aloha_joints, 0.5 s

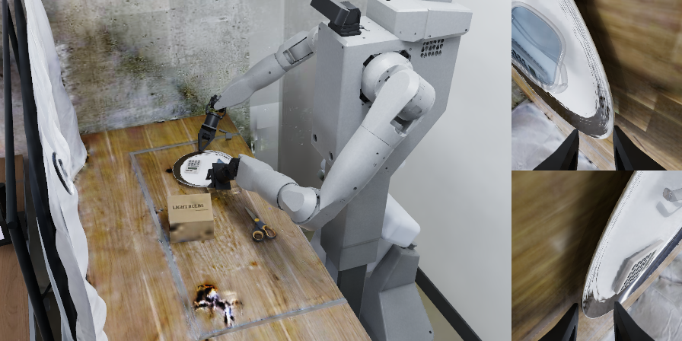R joints 32 -64 -3 75 95 35 -37, 387 -596 30, 54 53 -65, 11 72 69, 28. L joints 40 5 -90 -79 -69 5 33, 428 -341 34, 38 -65 -66, 11 74 -66, 27. Camera 899 1429 1337, -29 -77 -56, -94 35 0
[0.703, 0.095, -1.573, -1.370, -1.205, 0.092, 0.574, 0.30, 0.552, -1.114, -0.050, 1.308, 1.659, 0.603, -0.643, 0.31]

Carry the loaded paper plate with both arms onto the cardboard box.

[0.700, 0.084, -1.574, -1.344, -1.206, 0.088, 0.566, 0.10, 0.537, -1.119, -0.017, 1.304, 1.647, 0.586, -0.635, 0.11]
